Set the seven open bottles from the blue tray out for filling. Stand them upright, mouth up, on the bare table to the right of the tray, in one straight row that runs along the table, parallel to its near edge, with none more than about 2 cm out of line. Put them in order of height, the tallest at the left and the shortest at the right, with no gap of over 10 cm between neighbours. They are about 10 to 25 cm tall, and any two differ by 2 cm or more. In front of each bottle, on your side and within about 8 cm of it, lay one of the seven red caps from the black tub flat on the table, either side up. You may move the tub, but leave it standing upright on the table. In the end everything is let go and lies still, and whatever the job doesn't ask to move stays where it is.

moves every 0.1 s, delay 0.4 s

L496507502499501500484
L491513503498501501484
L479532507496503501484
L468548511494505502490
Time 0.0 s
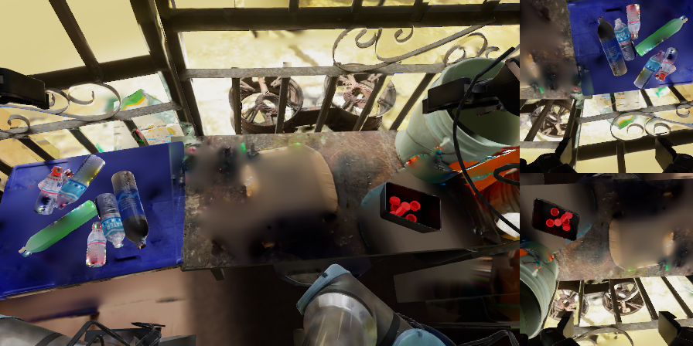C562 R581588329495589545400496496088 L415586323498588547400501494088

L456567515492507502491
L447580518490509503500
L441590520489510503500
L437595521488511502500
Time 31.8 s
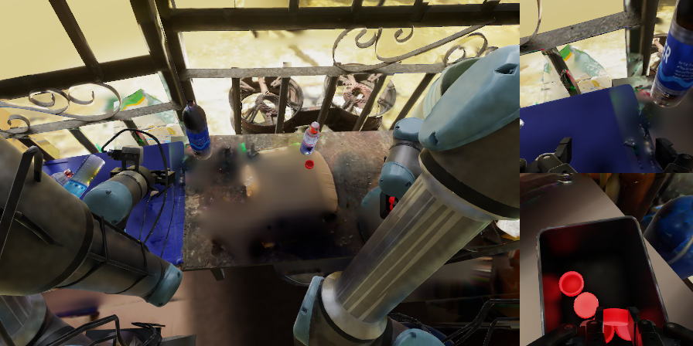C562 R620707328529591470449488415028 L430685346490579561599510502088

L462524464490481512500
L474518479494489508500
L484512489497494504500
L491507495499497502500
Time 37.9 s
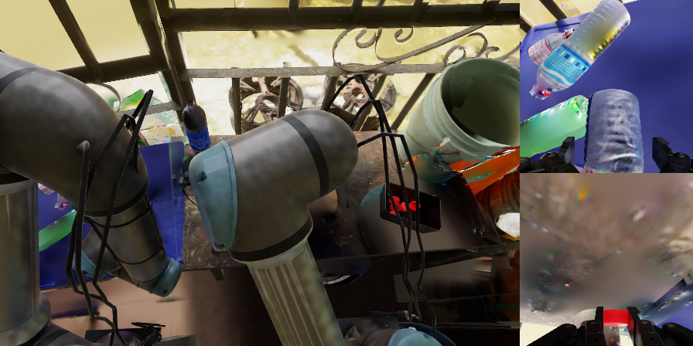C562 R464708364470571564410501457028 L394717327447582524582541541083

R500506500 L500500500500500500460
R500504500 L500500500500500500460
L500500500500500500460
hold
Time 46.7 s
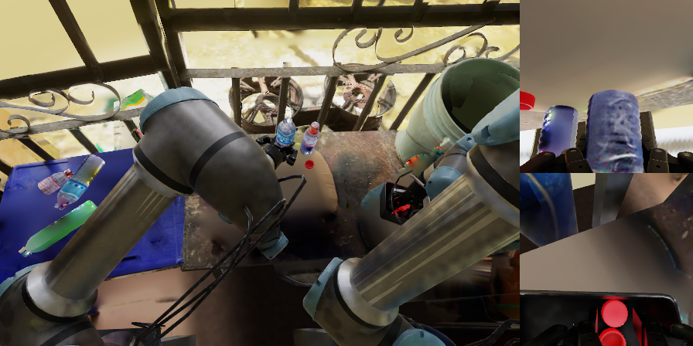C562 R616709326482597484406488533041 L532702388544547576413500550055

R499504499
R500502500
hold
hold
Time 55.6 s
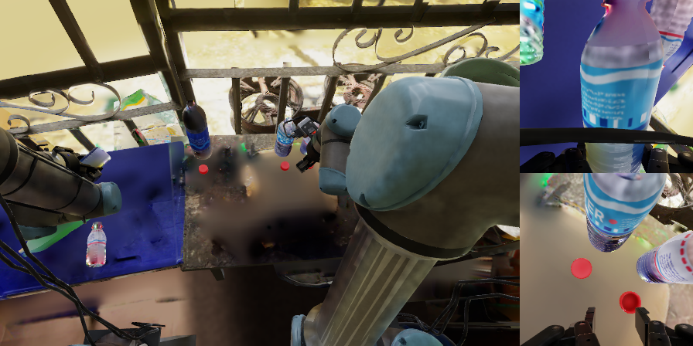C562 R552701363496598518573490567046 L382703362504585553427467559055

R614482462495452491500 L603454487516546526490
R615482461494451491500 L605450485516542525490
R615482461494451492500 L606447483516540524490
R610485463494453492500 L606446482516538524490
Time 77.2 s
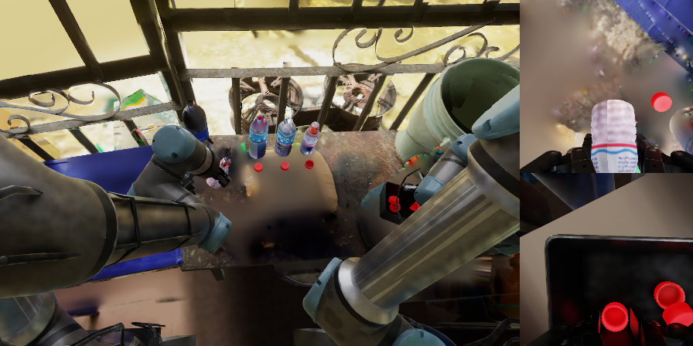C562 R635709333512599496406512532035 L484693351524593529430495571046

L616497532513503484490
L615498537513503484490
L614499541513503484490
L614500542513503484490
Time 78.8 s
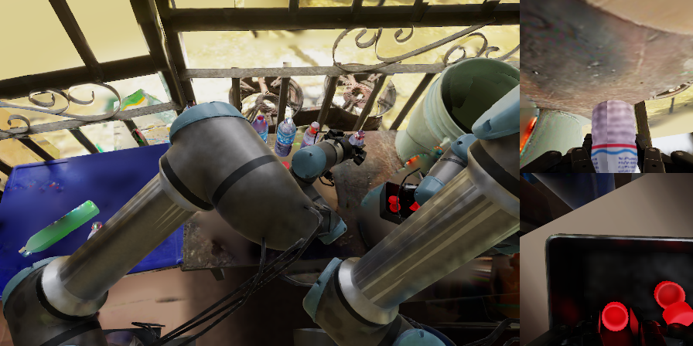C562 R635709333512599496406512532035 L591693384567550556436499577046

L502508506
L501505503
L500503502
L500502501
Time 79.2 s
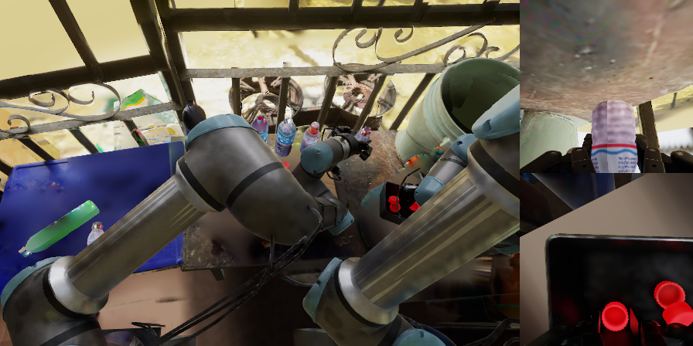C562 R635709333512599496406512532035 L598699391568547556437499577046

hold
hold
hold
hold
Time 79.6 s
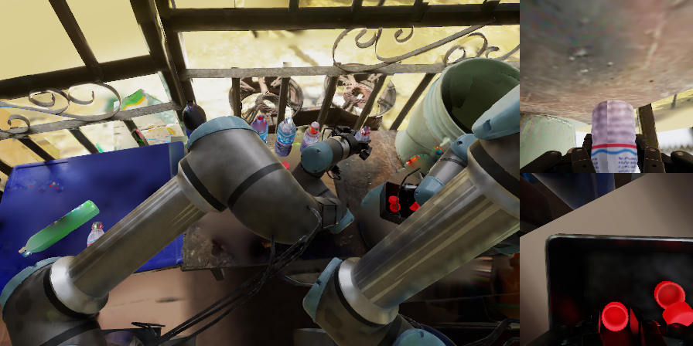C562 R635709333512599496406512532035 L598700392568547556437499578046

R500501500 L499502499
R500502500 L499504499
R500505500 L499508499
R501508500 L499512500
R501509500 L500512500
R501508500 L500510500
R501506500 L500506500
R501504500 L500503500
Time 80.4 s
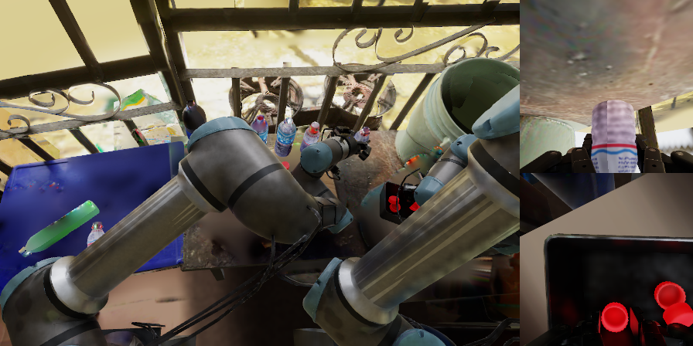C562 R635709333512599496406512532035 L598701392568548556437499578046

R501502500
hold
hold
hold
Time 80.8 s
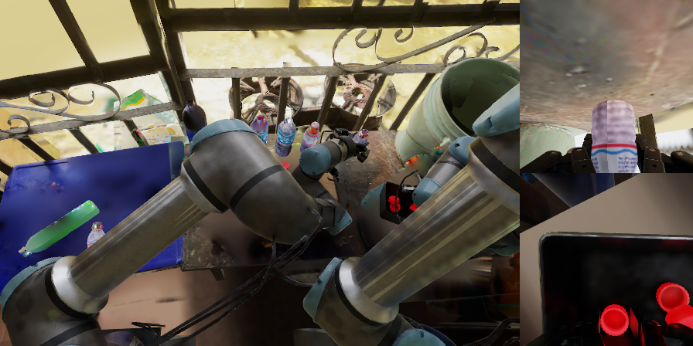C562 R635711333512599496406512532035 L598704392568548556437499578046

R500499500500500500465 L501500500500500500518
R500499500500500500465 L501500500500500500518
R500499500500500500465 L500500500500500500518
L500500500500500500518
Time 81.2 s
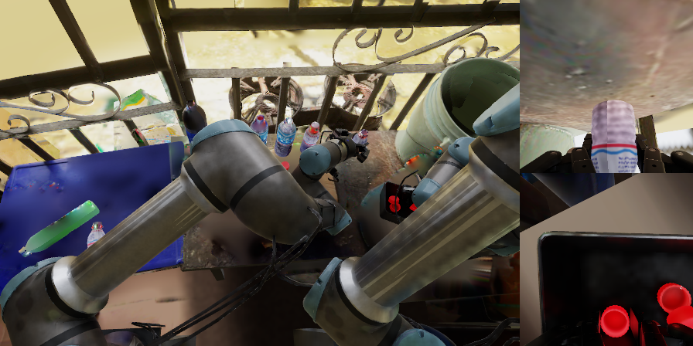C562 R635712333512599496406512532035 L598704392568548556437499578046

R500499500500500500473 L500500500500500500518
R500499500500500500473
R500499500500500500473
hold
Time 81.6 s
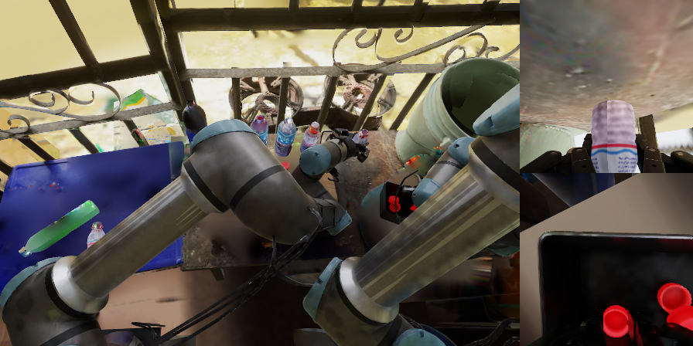C562 R635712333512599496406512532028 L598704392568547556437499578052

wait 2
R499496500 L497497497
R499491500 L494494494
R497479501 L485486487
R495468502 L477475480
R488455506500499501490 L467462471499500501500
R481444511500498501490 L458452464498499502500
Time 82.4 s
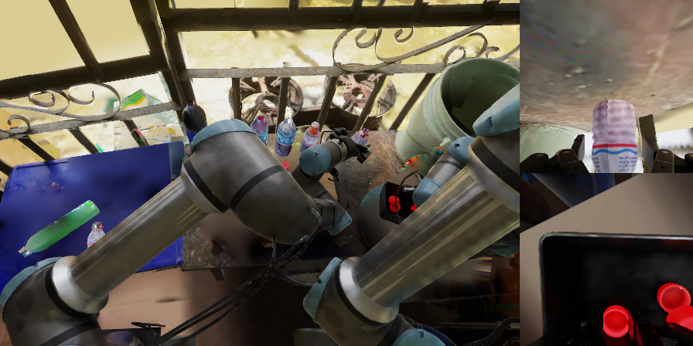C562 R635711333512599496406512532028 L598704392568548556437499578064

R468442523500495503490 L451439459496499504500
R457442533501492504490 L445430456494499506500
R445454547501489505490 L441423453493499507500
R437465557501487506490 L438419452492500509500
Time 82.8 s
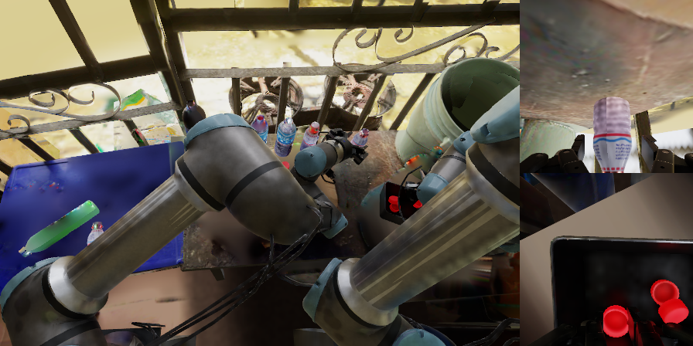C562 R634704334511599496406512532028 L593700388568548556437499578064

R430485565501486507490 L437417451491500509500
R426501569501485507490 L436416450491500510500
R430520567501486507490 L435417450491499510500
R435535563501487506490 L434418450491499510500
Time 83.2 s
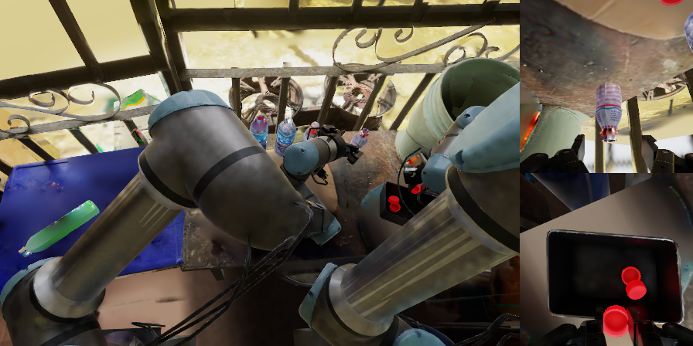C562 R625691341509600497404509526028 L580684378565553554436499577064

R449545555501490505490 L428431451492499509500
R462552548501493503490 L423444451492499508500
R475550537500496502490 L414466452493499507500
R484546528 L407485452493500507500
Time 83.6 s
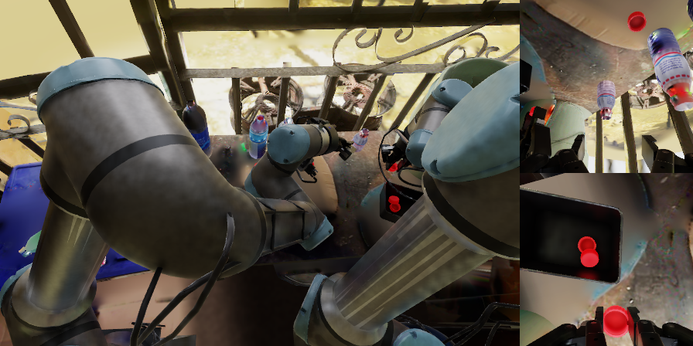C562 R609690358504600499401504515028 L565664367560562550436500577064

R491535518 L401501453494500506500
R495525511 L397511453495500506500
R497516506 L395517453495500505500
R498510503 L394520454495499505500
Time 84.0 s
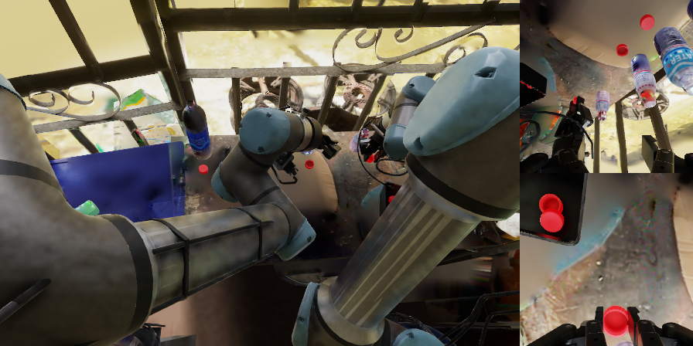C562 R599700370500600500400500508028 L547649356555570546436500576064

R498506501 L394522454495499505500
R499504500 L394523454495499505500
R499503500 L394523453495500505500
L394523453495500505500
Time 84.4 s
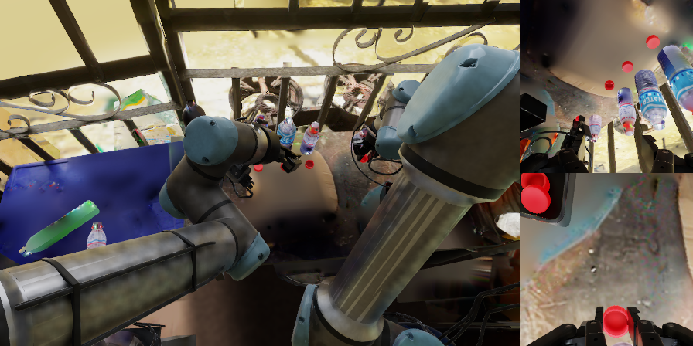C562 R598707374500600500400500507028 L522651346551574543436500576064

L393523453495500505500
L393523454495500505500
L393524457495500505500
L393526460495499505500
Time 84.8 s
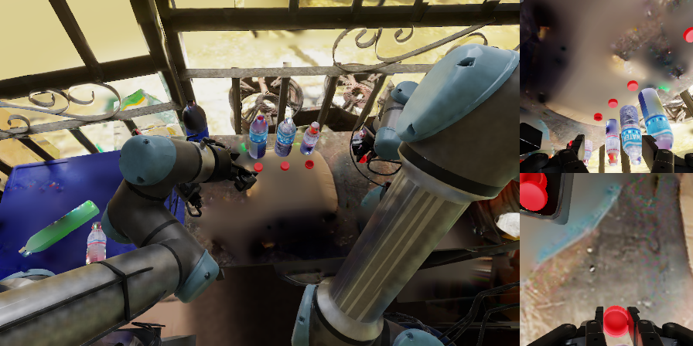C562 R598708374500600500400500507028 L496656336548578540435500576064

L392528465496499505500
L391529470496499505500
L389530475496500504500
L389531478496500504500
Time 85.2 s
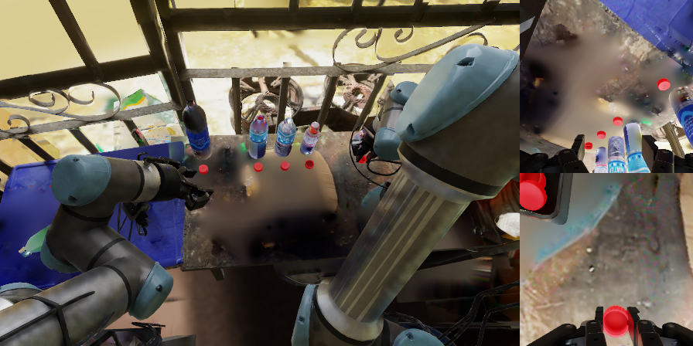C562 R598708374500600500400500507028 L470662326544582537435500576064

L388532479496500504500
L388531481496500504500
L388532481496499504500
L388532481496499504500
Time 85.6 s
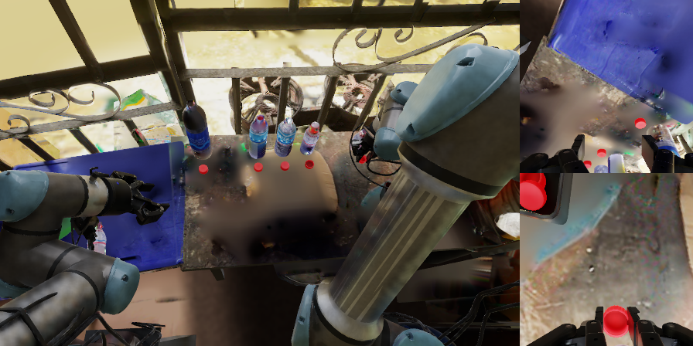C562 R598708374500600500400500507028 L443669320540585535435500576064

L387532481496499504500
L387532481496499504500
L387532481496500504500
L387533481496500504500
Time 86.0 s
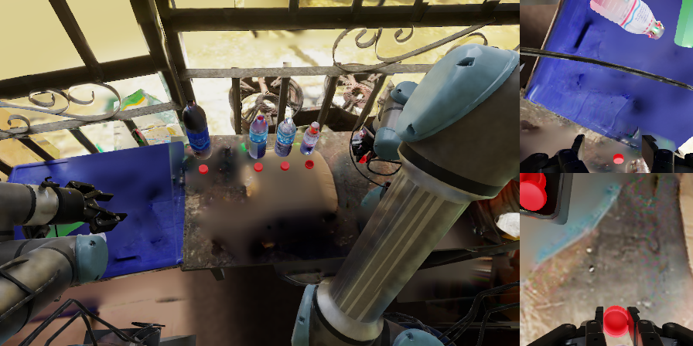C562 R598708374500600500400500507028 L416676316536588532434500576064

L395534483497500503500
L402536485497500503500
L424535490497500503500
L442533493498500502500
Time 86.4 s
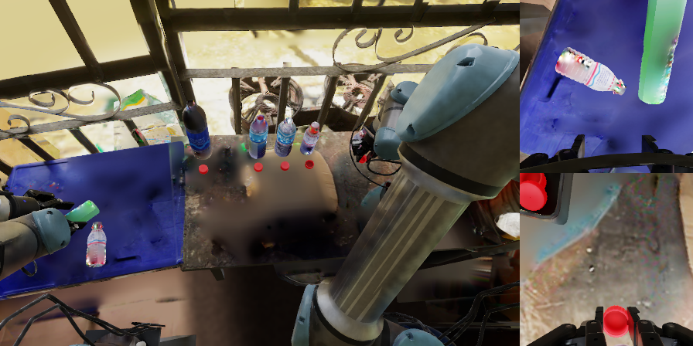C562 R598708374500600500400500507028 L389684313533590529434500575064

L464527497
L480520499
L490513500
L495507500
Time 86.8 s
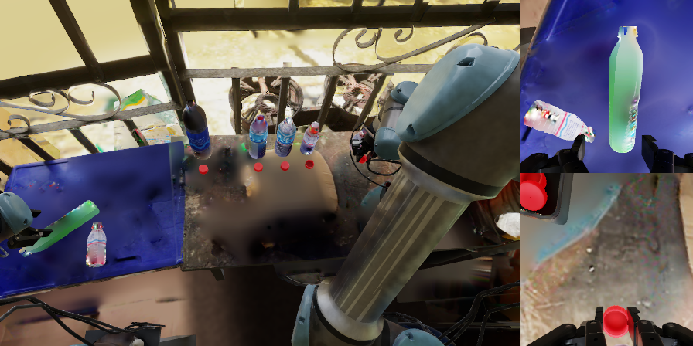C562 R598708374500600500400500507028 L366692310531591527434500575064

L497504500
L498502500
hold
hold
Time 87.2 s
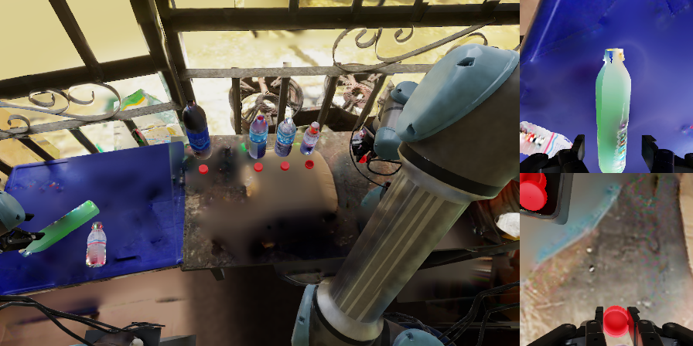C562 R598708374500600500400500507028 L359698310530592526434500575064

hold
hold
hold
R500503500 L502504502500500500512
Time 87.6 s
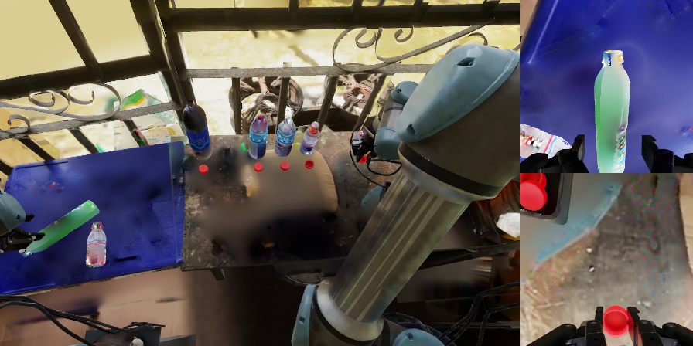C562 R598708374500600500400500507028 L359698310530592526434500575064

R500506499 L504509503500500500512
R500510499 L508522507500500500512
R500514499 L512534510499499501512
R500513499 L515544512499499501506
R500512499 L517550514
R500508499 L516546513
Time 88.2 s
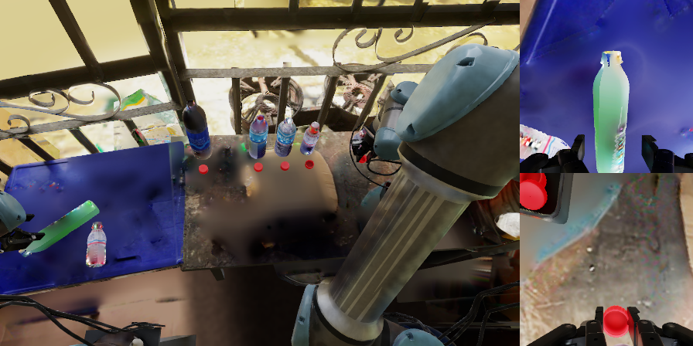C562 R598708374500600500400500507028 L359699310530592526434500575067

R500506499 L514540511
R500503499 L511530508
R500502499 L508521505
L506513503
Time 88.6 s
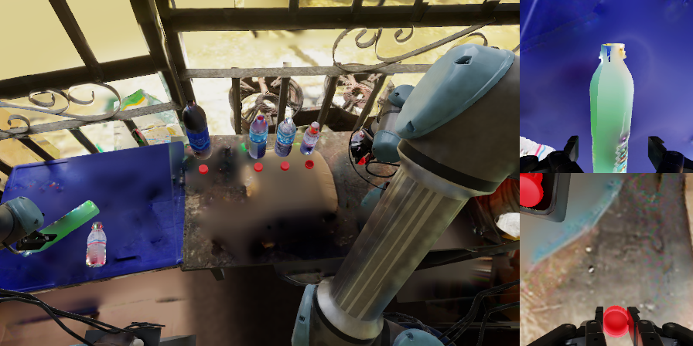C562 R598711374500600500400500507028 L362708313529592526433500575075

L504507501
L503504500
L502502500
L502501500
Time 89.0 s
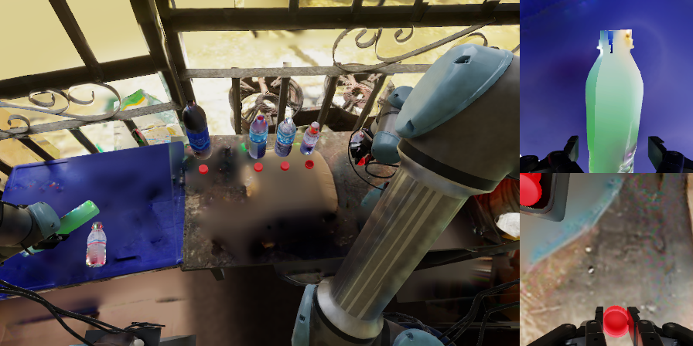C562 R598712374500600500400500507028 L364716315528592526433500574075

hold
hold
hold
R500500500501500500517 L500500500500500500460
